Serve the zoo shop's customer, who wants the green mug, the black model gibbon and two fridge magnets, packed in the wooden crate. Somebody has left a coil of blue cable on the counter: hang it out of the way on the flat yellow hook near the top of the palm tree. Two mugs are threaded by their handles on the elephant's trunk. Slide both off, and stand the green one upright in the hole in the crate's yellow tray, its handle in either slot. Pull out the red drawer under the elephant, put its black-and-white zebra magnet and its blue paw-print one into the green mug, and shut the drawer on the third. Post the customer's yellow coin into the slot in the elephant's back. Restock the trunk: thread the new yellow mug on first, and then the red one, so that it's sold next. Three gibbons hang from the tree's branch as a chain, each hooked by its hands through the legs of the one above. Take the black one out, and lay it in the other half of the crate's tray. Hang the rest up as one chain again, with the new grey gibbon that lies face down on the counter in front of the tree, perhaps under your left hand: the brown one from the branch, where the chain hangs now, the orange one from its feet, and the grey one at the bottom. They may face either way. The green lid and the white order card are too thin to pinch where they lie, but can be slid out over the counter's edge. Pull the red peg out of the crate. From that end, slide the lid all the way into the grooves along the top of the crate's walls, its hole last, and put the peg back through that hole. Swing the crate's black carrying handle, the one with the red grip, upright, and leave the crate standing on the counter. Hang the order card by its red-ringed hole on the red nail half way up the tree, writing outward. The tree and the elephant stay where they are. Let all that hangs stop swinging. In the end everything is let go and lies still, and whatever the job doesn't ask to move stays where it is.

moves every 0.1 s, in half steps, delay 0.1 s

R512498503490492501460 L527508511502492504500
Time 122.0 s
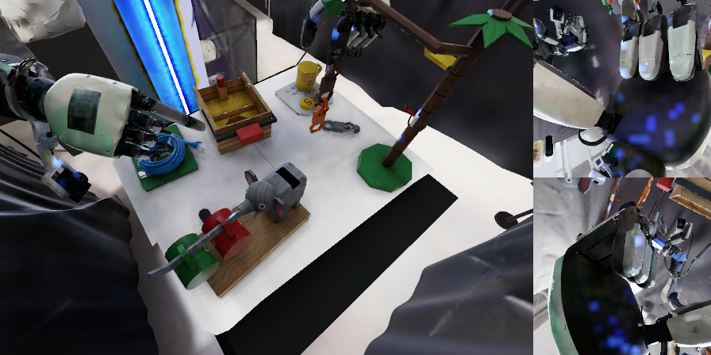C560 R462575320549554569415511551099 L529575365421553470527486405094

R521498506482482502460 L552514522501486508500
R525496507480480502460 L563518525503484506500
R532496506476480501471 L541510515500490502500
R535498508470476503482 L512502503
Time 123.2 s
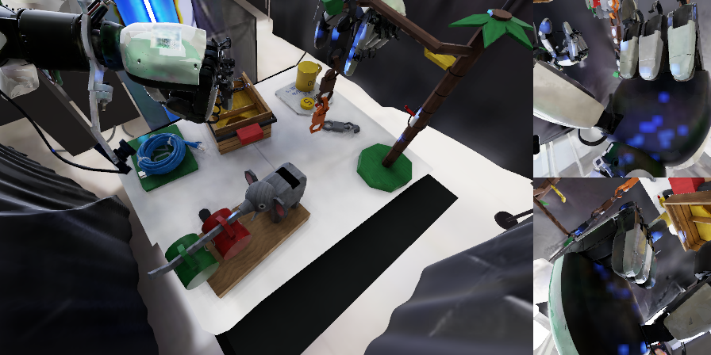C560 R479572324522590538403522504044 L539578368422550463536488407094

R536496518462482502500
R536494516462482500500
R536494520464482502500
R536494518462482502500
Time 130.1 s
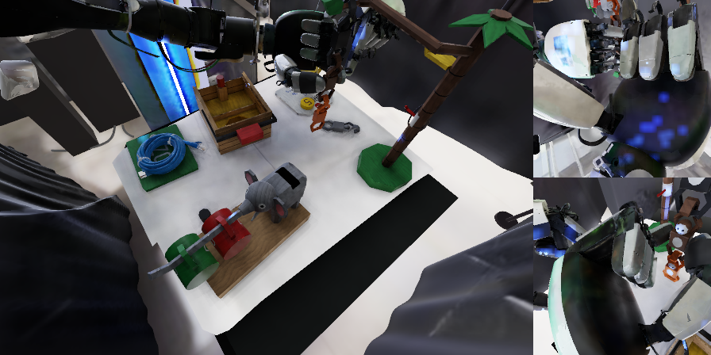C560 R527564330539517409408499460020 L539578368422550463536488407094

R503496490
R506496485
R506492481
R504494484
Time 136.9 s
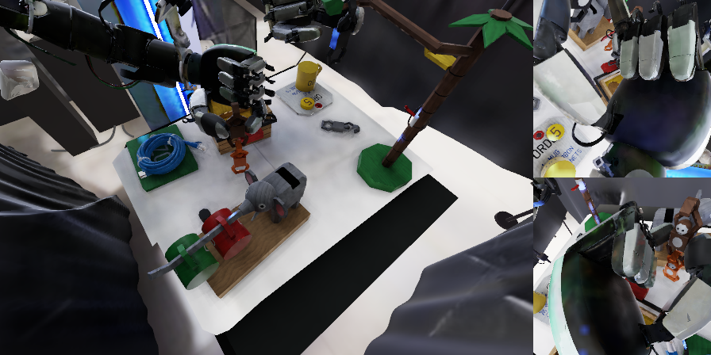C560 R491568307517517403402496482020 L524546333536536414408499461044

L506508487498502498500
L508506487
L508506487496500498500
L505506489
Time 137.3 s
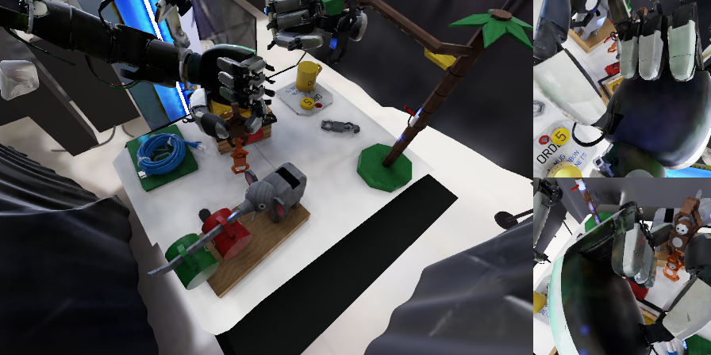C560 R491568307517517403402496482020 L525547331536534413408500462044

L501506494
hold
L500498500500502500460
L502498498500500500460
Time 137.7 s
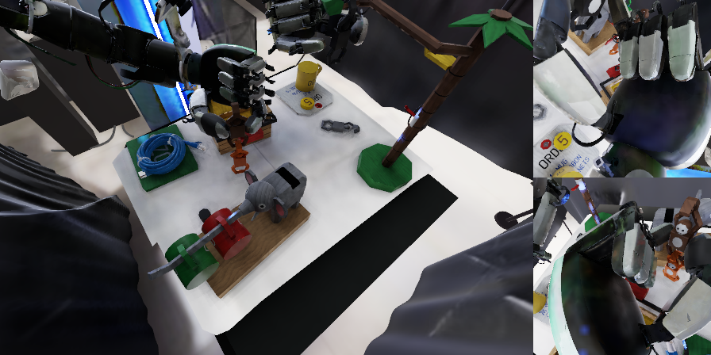C560 R491568307517517403402496482020 L525548330536533413408500462031

L502500500500500500471
L500500500500500500484
L500500500500500500484
L500500500500500500484
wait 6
L502490498
L502482498
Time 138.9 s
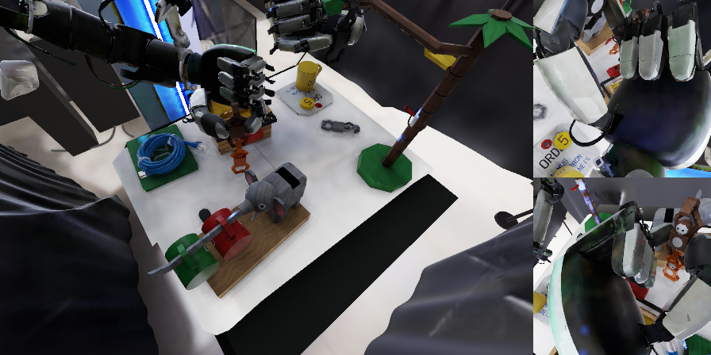C560 R491568307517517403402496482020 L525548330536533413407500462019

L502484498
L504492500
L505496493
L506494487
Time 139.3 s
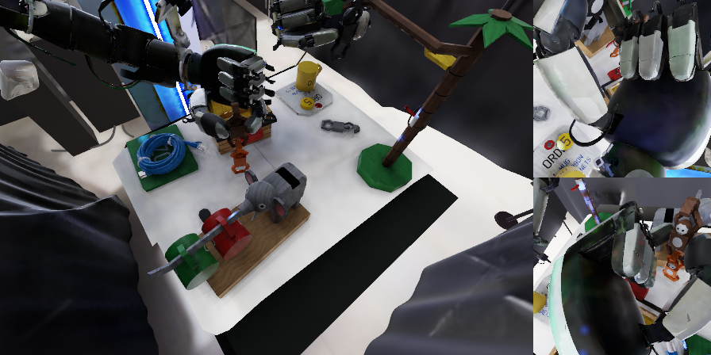C560 R491568307517517403402496482020 L526546329536533413408500462019

L506492485
L504496484
L500500484
L498500484
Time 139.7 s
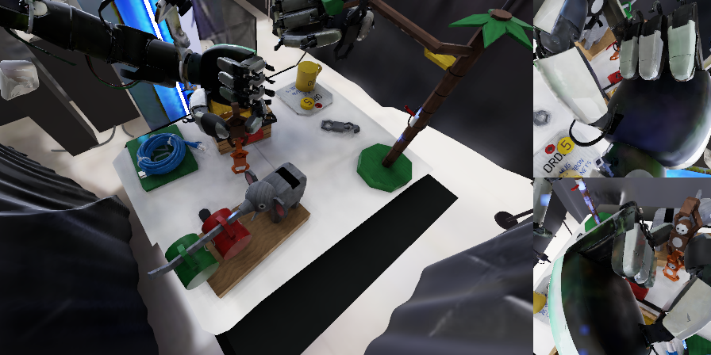C560 R491568307517517403402496482019 L527545326536533413408500462019

L498500484
L499500490
L498500496
hold
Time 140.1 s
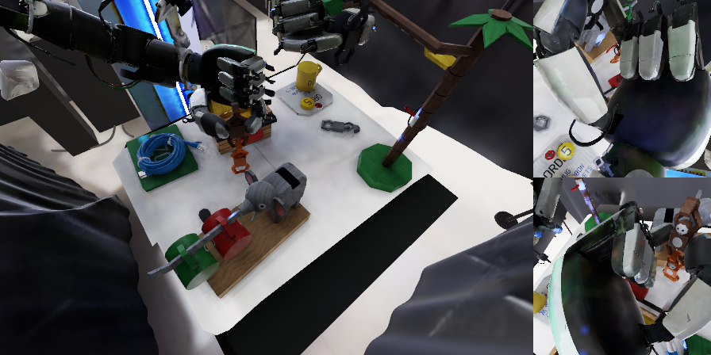C560 R491568307517517403402496482019 L527545324536533413408500462019

hold
R488492479500506500490 L500526498
R475486457502510500490 L500552500
R464480442500514500490 L497560506
R461478437498514500490 L493550509
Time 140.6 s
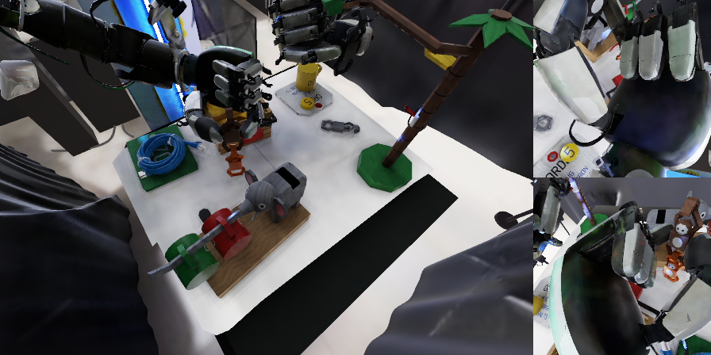C560 R489567303514518403401496485019 L527550325537532413408501461019

R464482442498514500490 L486524535502500502490
R468482446498512502490 L479510560504500502490
R475486457498510502490 L481502562
R471484452498510500490 L479502546517498510490
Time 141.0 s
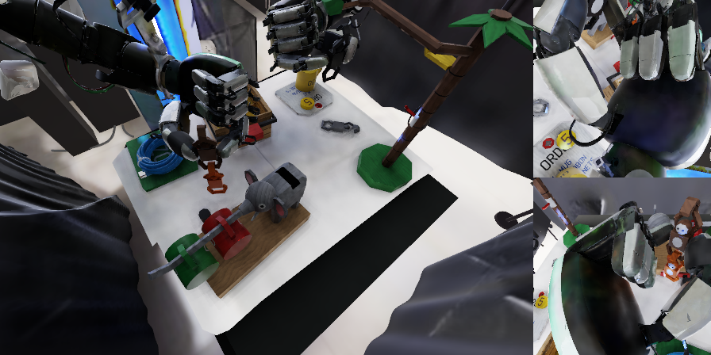C560 R482563293506518402400496493019 L524556333536533413408501462019

R468484446500512500490 L480506532530492516490
R463482439498514502490 L475504521534492516490
R461478437498514500490 L474502513534492516490
R475486459498510500490 L477502509532490516490
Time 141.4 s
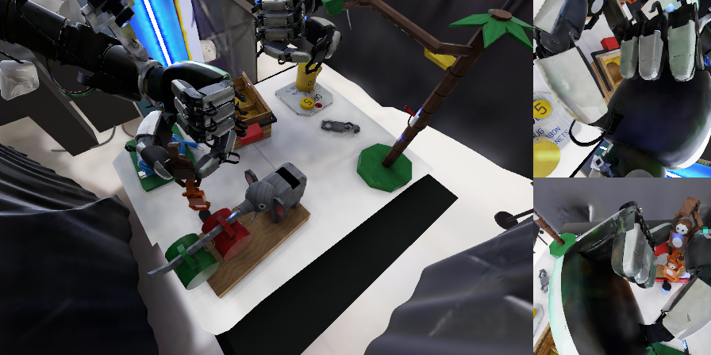C560 R476561283499519402400496501019 L520558337535557426410499457019

R488492479 L477504509530488516490
R499498494 L475506509530488518490
L475506507530486518490
L475504507528486517490
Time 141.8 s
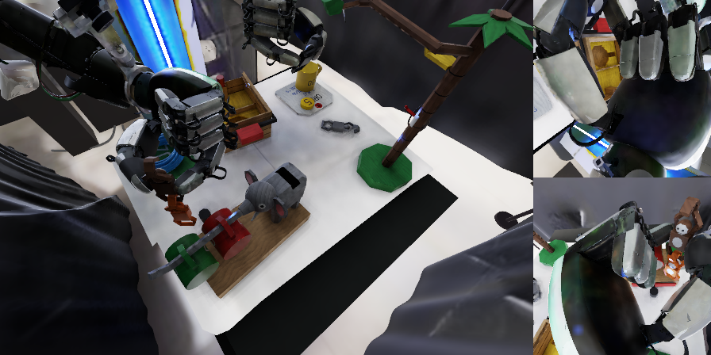C560 R474560280496518402400495504019 L516560339532575441413498450019

L475506507528486519490
L471508507528484519490
L469508505526484519490
L467508506526484521490
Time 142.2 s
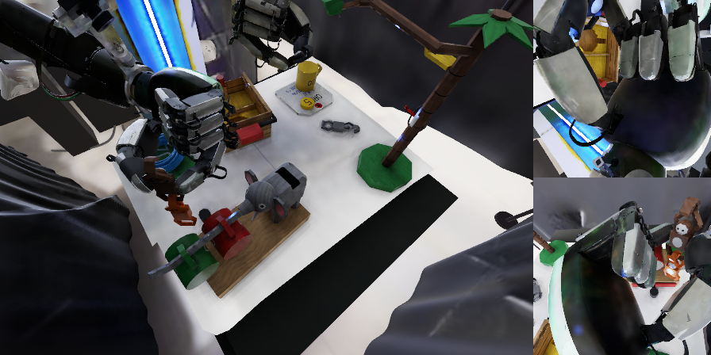C560 R474560280496518402400495504019 L511563340525589462420497440019

L469510505526482519490
L471508505526482519490
L469510505526480521490
L471508503524482517490
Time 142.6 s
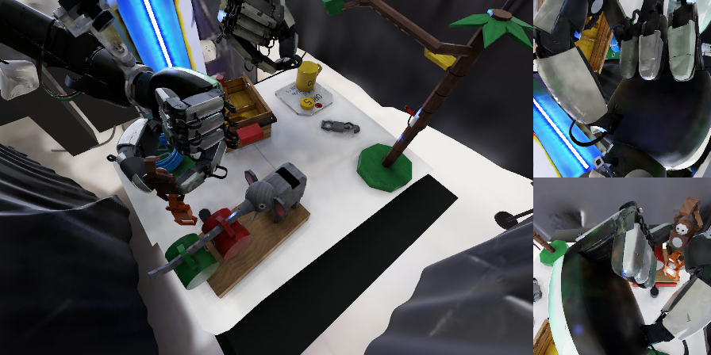C560 R474560280496518402400495503019 L506565342514597483430497429019

L467510504526480517490
L467512504528480519490
L470512503526480519490
L471512503526476517490
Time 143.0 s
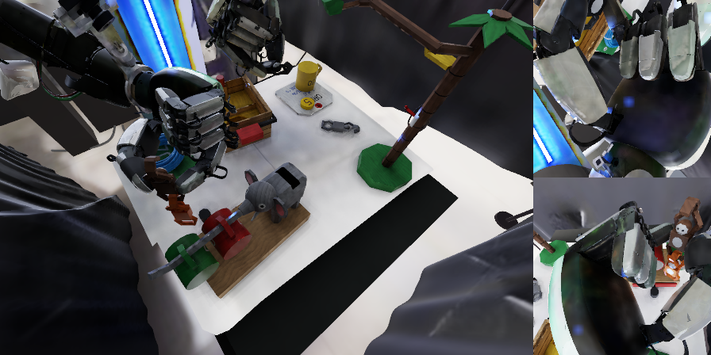C560 R474560280496518402400496503019 L501567343502600502441503419019

L473512503527476513490
L474510499525476511490
L472510501523474513490
L472512501523472511490
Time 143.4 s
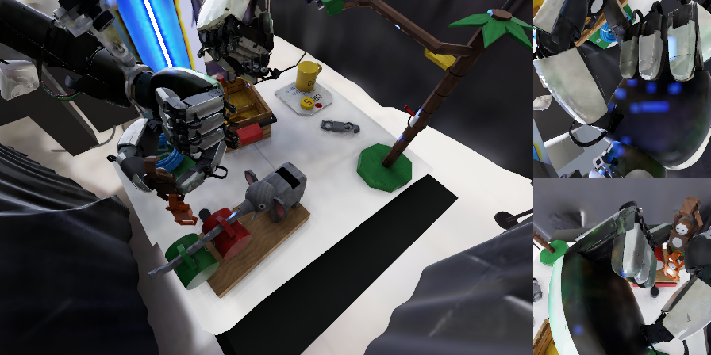C560 R474560280496518402400496503019 L495570345486597521459514410019

L474512501521472508490
L476510501521472506490
L476510501521470506490
L474510501519468506490
